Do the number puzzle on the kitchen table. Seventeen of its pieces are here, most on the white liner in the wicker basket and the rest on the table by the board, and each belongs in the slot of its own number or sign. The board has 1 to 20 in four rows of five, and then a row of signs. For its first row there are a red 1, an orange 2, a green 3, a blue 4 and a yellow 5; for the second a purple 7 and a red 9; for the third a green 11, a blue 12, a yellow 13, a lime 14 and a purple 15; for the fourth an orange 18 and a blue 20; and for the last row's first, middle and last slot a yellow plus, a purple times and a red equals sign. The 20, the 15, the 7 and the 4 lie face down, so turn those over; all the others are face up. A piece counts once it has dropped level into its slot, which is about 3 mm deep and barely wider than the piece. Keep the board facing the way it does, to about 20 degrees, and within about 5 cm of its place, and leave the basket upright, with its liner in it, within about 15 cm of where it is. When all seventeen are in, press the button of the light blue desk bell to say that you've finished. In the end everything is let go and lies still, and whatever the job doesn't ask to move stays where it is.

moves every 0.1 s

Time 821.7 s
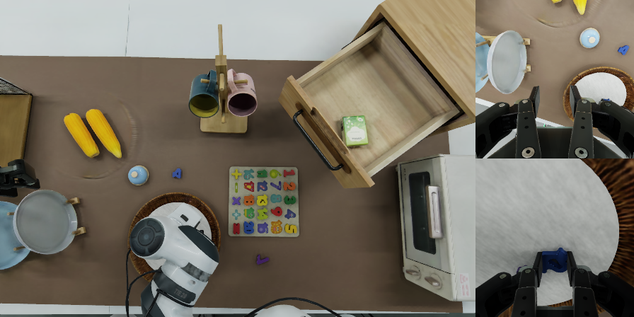C581 R461708212502599483599500513033e555599164 L396628251499599490594504534039e397580140

R501499500500500500468
R501499500500500500468
R501499500500500500468
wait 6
R501492500 L505507501
R501484500 L510513503
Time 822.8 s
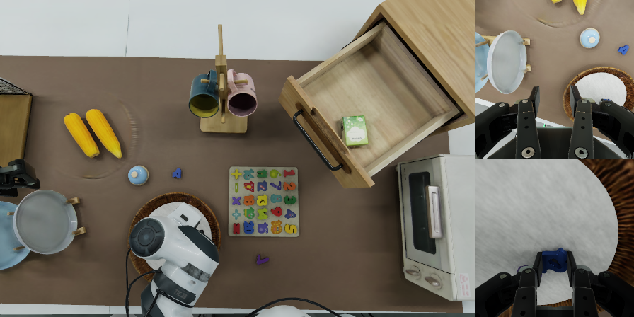C581 R461707212502599484599500512033e555598164 L396629251499599490594504533039e397580141

R508469504 L521529506499502500500
R516456508499501499490 L531543507499503500500
R537461521498502499490 L542560509497506499500
R553470533498503500490 L548570509496507499500
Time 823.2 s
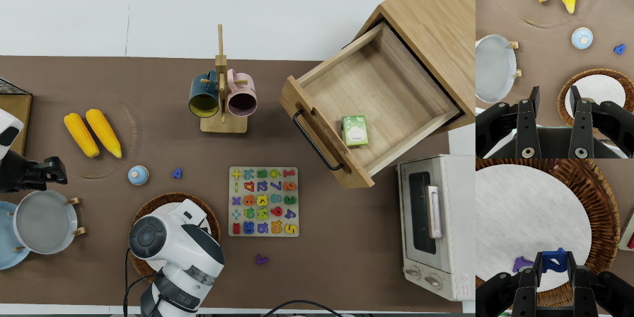C581 R465699216502599486599499511033e558595162 L403638254499599489595504530039e398581142

R566487540497504501490 L551575510495509498500
R573499542496504501490 L551576510495510498500
R573505539496504501490 L550575510495511497500
R569507538496504502490 L550574511495512497500
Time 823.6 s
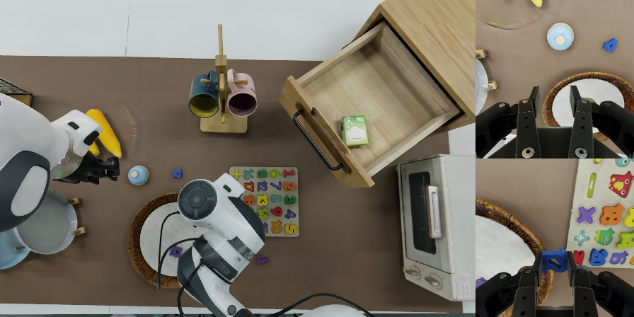C581 R490696233503599485600497504033e568591162 L421663258499599483598504518039e401583152

R561506534497504503490 L548571511495512497500
R555505533498503504490 L546568511495513497500
R547505530499502504490 L542562510495512497500
R542505528499502504490 L538557510496511497500
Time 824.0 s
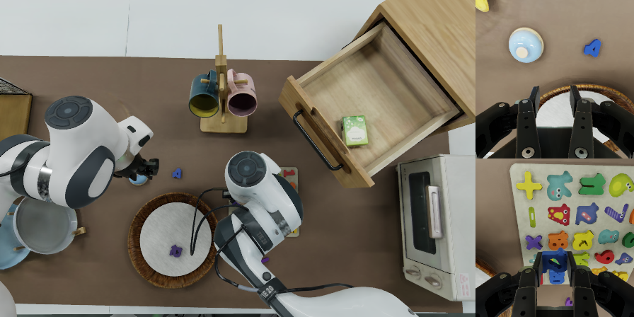C581 R511698244503599484600497500033e574589163 L436684260498598478600503506039e405588163

R534508524499501504490 L534549511497509497500
R529510521499501504490 L531543512497508497500
R518516515499500504490 L526536512498506498500
R509522510499499504490 L523532511499505498500
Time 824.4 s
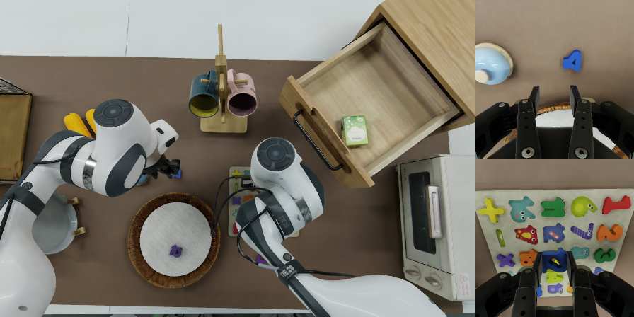C581 R522701250503599484600497497033e577590165 L445698262499597475600501500039e408593172

R499524505498499504490 L519526510499504499500
R493524503498499504490 L516521508499504499500
R491520503498499504490 L512515507500503499500
R491516503499499504490 L508510506
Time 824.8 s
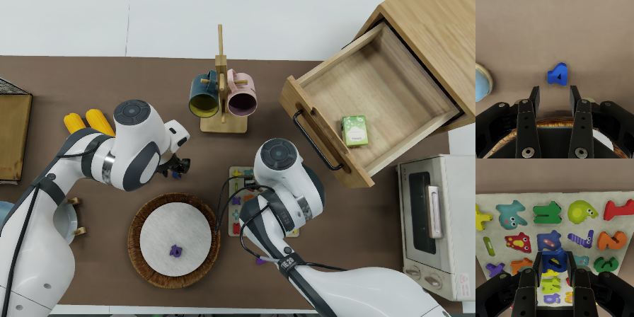C581 R523706251502599484600497497033e577591166 L450705264500596474600500498039e410597176

R491512503499499504490 L504505505
R492509503499499503490 L502501503
R492507503499499503490 L501500502
R492506503499499503490 L500499502
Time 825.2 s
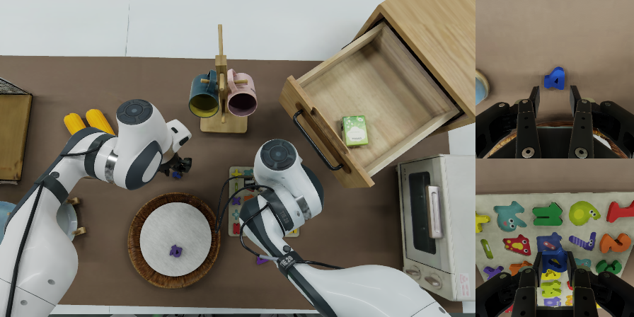C581 R523707250502599484600497497033e576591167 L451706264500596474600499497039e410598177

R492506503499499503490
R492506503499499503490
R492506503499499503490
R492505503499499503490
R494503503
R495501503
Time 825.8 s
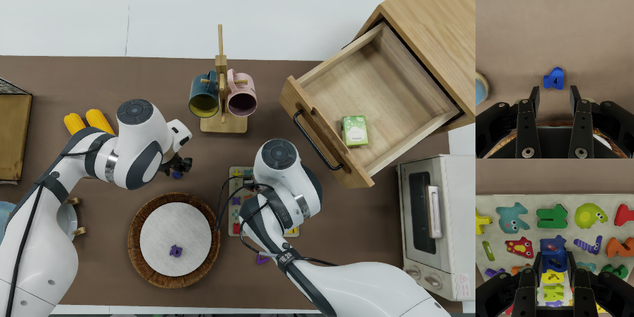C581 R522709251500599483600500498033e576592168 L451706265500597474600499496039e410598177

R497499503
R498498503
R499498502
hold
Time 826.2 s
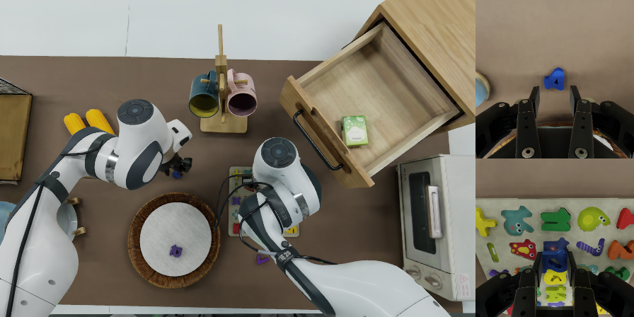C581 R521709252499599483600500498033e576592168 L451706265499597474600500496039e410598177

hold
hold
R501500498
R501500498
R501500498
R501499498
R501499498
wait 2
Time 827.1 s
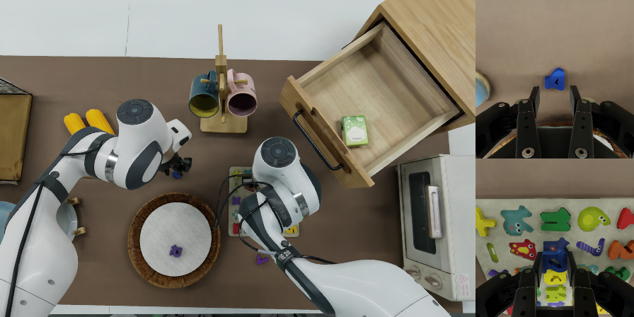C581 R521709252500599483600500498033e576592169 L451706265499597474600499496039e410598177

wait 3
R501500502
R501502505
R501503505500499500490
R501504504
R501505503
R501505503
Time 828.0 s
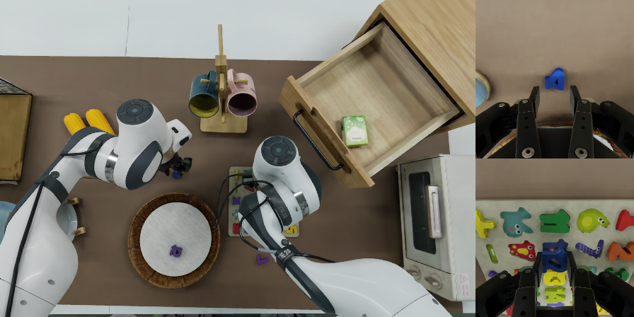C581 R522709252500599483600500498033e576592169 L451706265499597474600499496039e410598177

R501504503
R500503504
R500503504
R500503504
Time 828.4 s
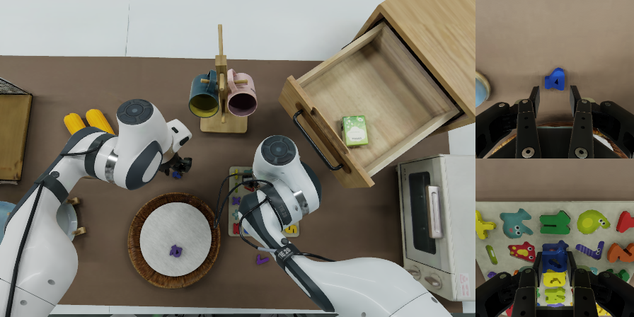C581 R522710252499598483600500498033e575593169 L451706265499597474600499496039e410598177

R501503503
R501503503
R501502502
R501501502
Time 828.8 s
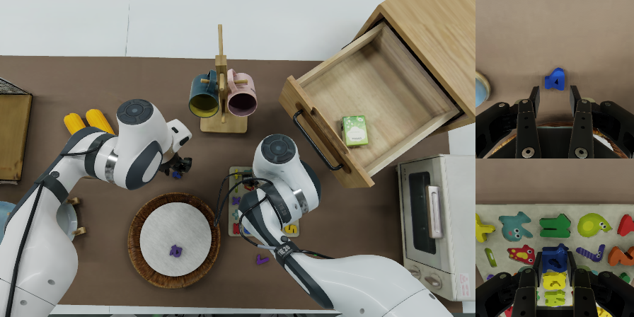C581 R522710253499598482600500499033e575593170 L451706265499597474600499496039e410598177

hold
hold
hold
hold
hold
hold
hold
hold
R501501501
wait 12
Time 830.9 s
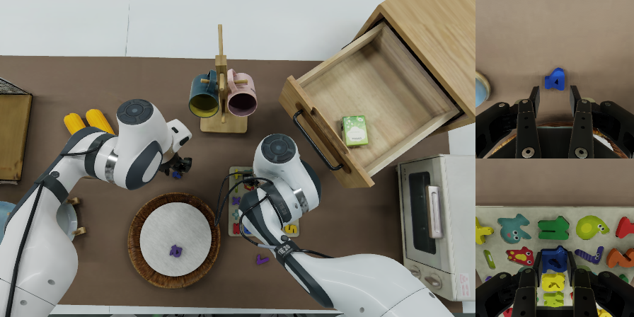C581 R522711253500599483600500499033e575594170 L451706265499597474600499496039e410598177

R500500500500500500514
R500500500500500500509
R500500500500500500509
hold
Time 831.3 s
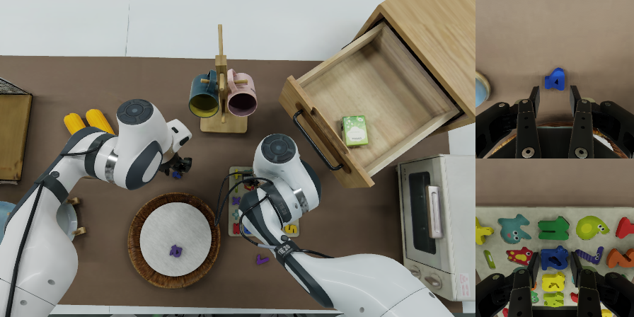C581 R522711253500599483600500499042e575594170 L451706265499597474600499496039e410598177

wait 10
R500496499
R500493499
R500490500501500500500
R500488499
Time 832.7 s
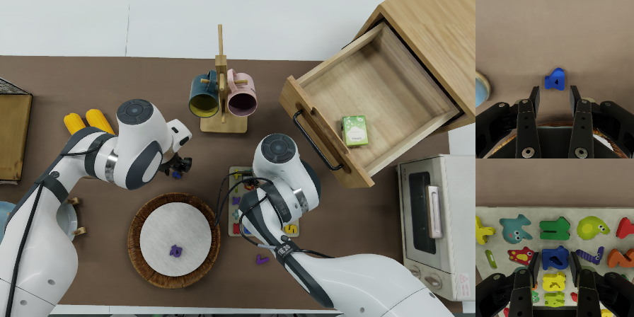C581 R522710254500599483600500499041e575593170 L451706265499597474600499496039e410598177

R501487499504500500500
R502487497506500500500
R502489496508500500500
R504492492509501499500
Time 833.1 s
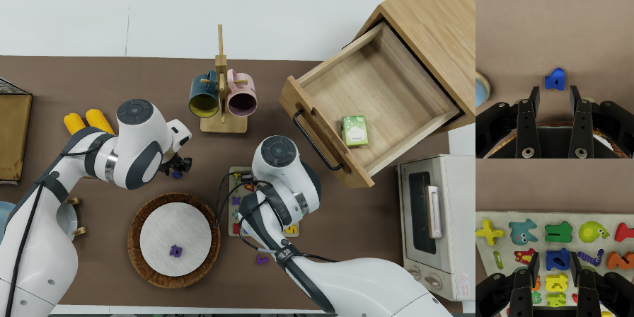C581 R521708256499599489600501500041e576592169 L451706265499597474600499496039e410598177

R505494490509501499460
R505496488509502499460
R505497488507502499461
R506499489506502499478
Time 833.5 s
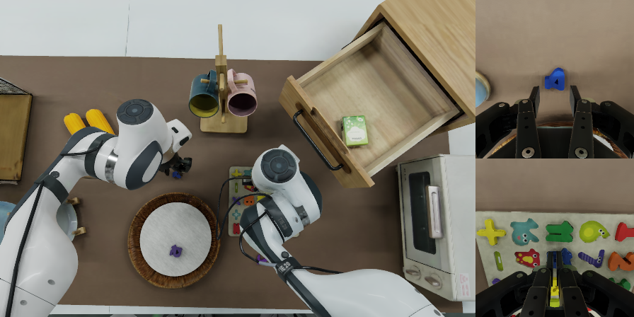C581 R520709255499600496600501500004e576590166 L451706265499597474600499496039e410598177

R506499490505501499494
R506500491504501499500
R506499491503501499500
R505499492
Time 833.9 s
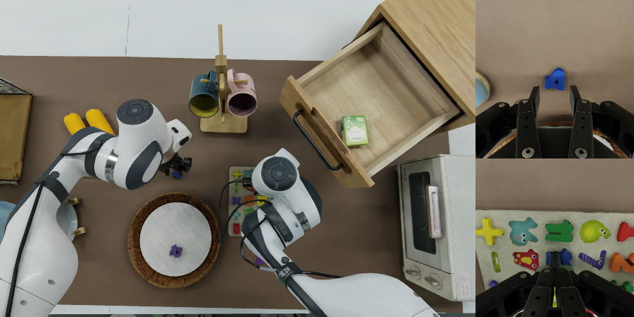C581 R520710255499600499600501501001e576589165 L451706265499597474600499496039e410598177

R505499492
R505500492
R505501492
R505502492
R505502492
R505502492
R505502492
